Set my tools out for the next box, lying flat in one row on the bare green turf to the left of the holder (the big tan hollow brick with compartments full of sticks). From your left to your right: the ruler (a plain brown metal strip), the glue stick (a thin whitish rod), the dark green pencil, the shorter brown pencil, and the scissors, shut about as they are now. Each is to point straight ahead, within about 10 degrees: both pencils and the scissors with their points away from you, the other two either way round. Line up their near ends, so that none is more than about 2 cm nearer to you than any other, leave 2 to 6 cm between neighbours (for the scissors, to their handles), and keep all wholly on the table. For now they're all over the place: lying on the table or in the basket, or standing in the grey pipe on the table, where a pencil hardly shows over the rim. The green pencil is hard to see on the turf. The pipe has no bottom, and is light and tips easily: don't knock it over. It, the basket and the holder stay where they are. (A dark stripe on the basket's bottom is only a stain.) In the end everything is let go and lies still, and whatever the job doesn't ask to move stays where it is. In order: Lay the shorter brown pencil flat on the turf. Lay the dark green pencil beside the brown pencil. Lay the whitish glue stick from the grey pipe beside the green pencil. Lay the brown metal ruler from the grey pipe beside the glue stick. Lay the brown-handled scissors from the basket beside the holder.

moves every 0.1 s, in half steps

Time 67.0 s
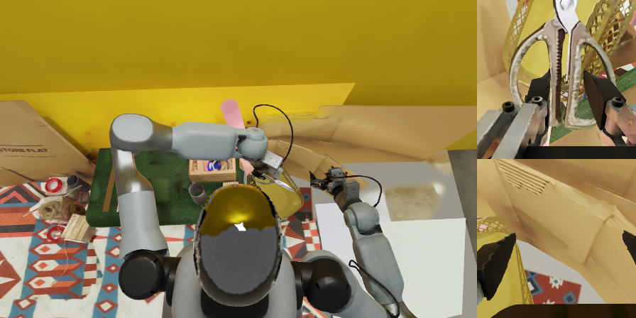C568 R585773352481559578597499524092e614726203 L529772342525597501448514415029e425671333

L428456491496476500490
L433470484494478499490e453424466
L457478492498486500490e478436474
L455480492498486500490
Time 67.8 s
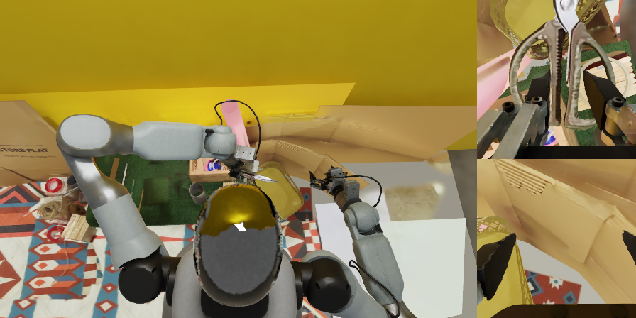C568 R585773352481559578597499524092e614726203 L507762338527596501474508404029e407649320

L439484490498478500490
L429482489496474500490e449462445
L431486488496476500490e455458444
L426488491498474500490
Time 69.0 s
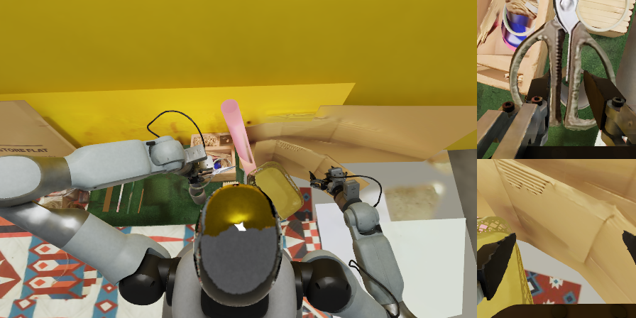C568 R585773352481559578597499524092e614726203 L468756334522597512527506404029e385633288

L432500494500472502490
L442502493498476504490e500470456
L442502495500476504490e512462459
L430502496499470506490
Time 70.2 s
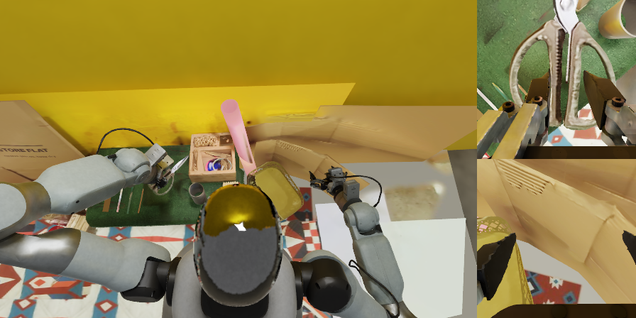C568 R585773352481559578597499524092e614726203 L432758331505598519574509433029e390618267

L436524492497466506490
L436536492497462506490e541480536
L447546491498462504490e547482557
L457560486495464508490
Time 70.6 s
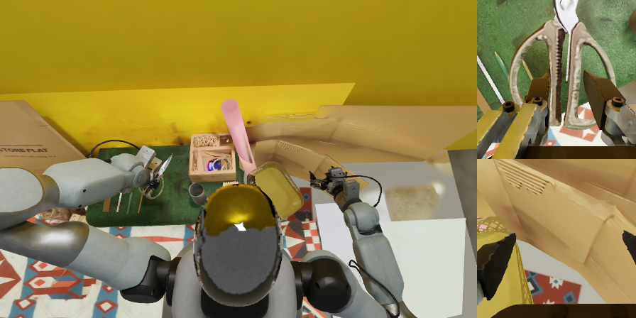C568 R585773352481559578597499524092e614726203 L420766330497598518590511457029e396616274

L471570483495464506490
L489550489496478502490
L497550490496482502490
L500560496498478504490
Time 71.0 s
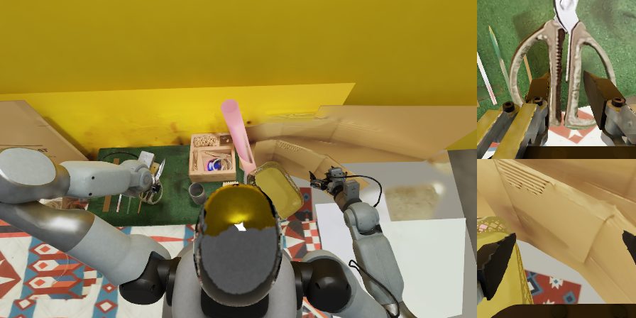C568 R585773352481559578597499524092e614726203 L418778327491599514596512475029e395622286

L503572486496476504490
L505572488498478502490
L505572488498478502490
L505570488496478502490
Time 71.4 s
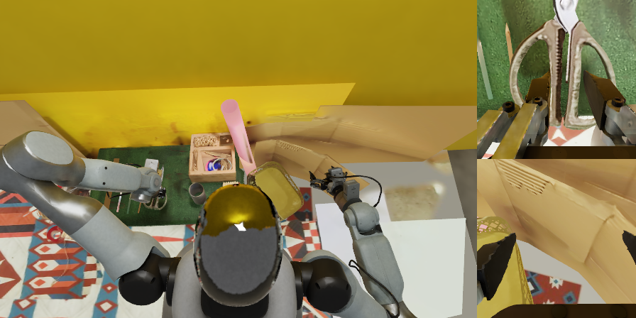C568 R585773352481559578597499524092e614726203 L418790325488599511598514489028e394633299

L505548494498486502490
L502540500500494500490
L502538502500496500490
L500538500e484544517
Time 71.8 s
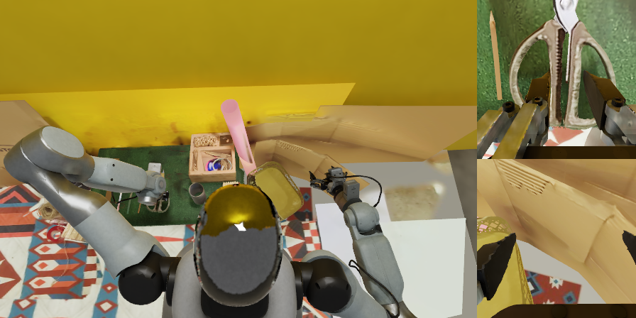C568 R585773352481559578597499524092e614726203 L419800324486599509599514497028e393642306

L500530502e481540510
L500526502500498500490
L500520502
L500516502
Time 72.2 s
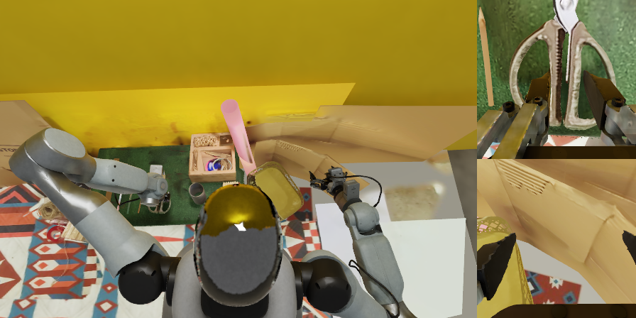C568 R585773352481559578597499524092e614726203 L419804324486599509599514498028e391648308

L500516502500498500490
L500510504e486518497
L498510502e482518494
L500512500
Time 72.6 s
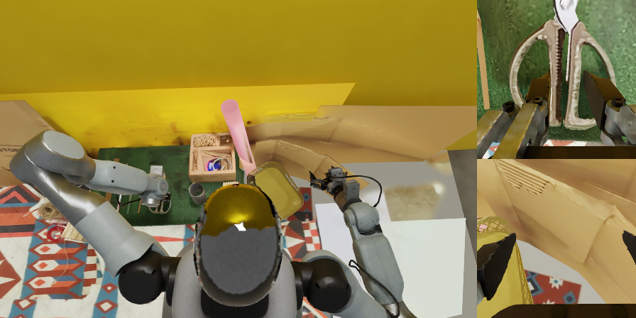C568 R585773352481559578597499524092e614726203 L419806324486599509599514499028e389651308

L500510500
L500506504
L500502504500500500516
L500500504500500500516
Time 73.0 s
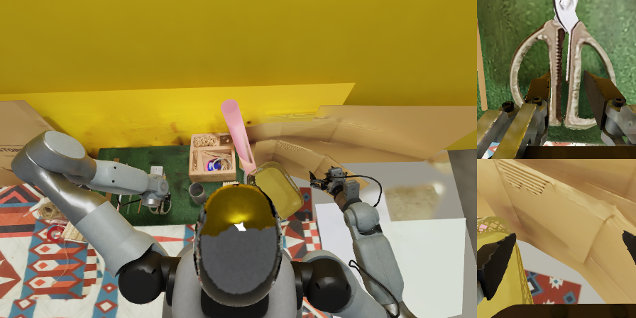C568 R585773352481559578597499524092e614726203 L419807324486599509599514499033e389652308

L500500502500500500514e489508493
L500500502500500500506e489508493
hold
hold
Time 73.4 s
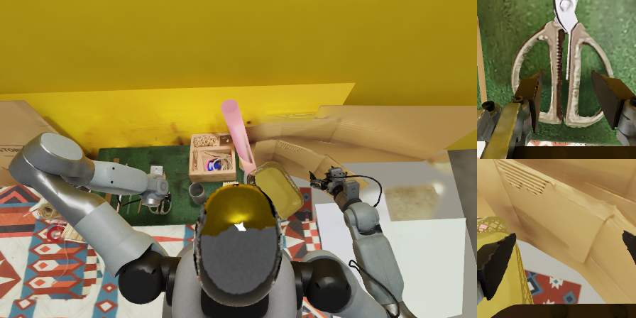C568 R585773352481559578597499524092e614726203 L419807324486599509599514499043e387651306

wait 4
L500462500
L500424500
L504404502
L504404498
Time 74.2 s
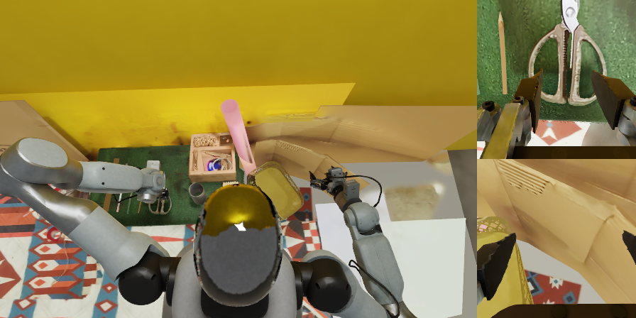C568 R585773352481559578597499524092e614726203 L419793324486599508599514499043e386642297

L502404498
L502404500e486444412
L502442498e487472445
L504480500
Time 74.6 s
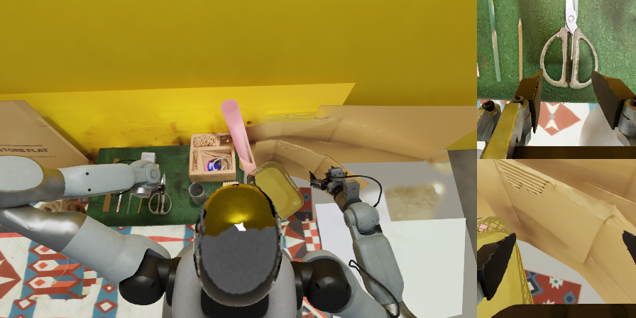C568 R585773352481559578597499524092e614726203 L419778325486599509599514499043e384632285

L501500494
hold
hold
hold
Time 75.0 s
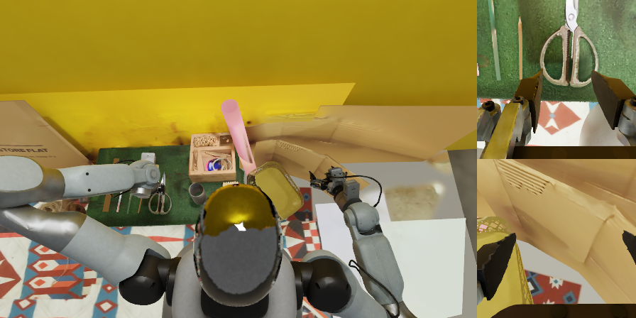C568 R585773352481559578597499524092e614726203 L419779324486599509599514499043e384632285

hold
hold
hold
hold
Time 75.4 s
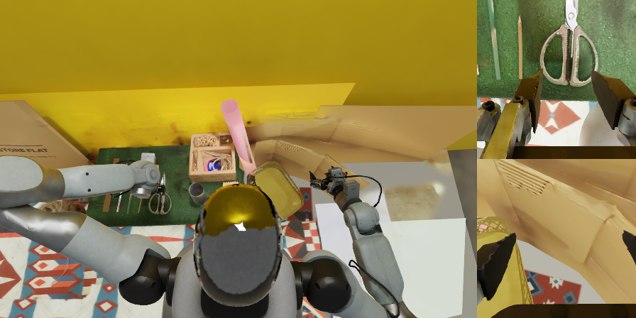C568 R585773352481559578597499524092e614726203 L419779324486599509599514499043e384632285

hold
hold
hold
hold
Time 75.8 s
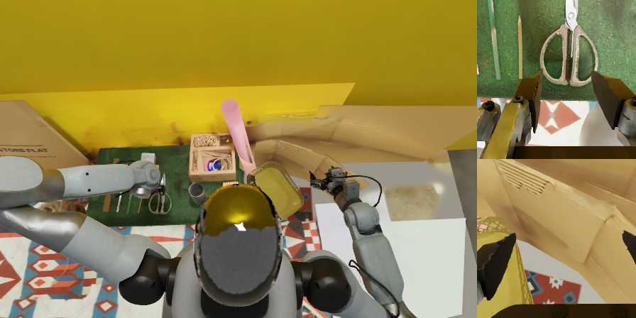C568 R585773352481559578597499524092e614726203 L419779324486599509599514499043e384632285

done
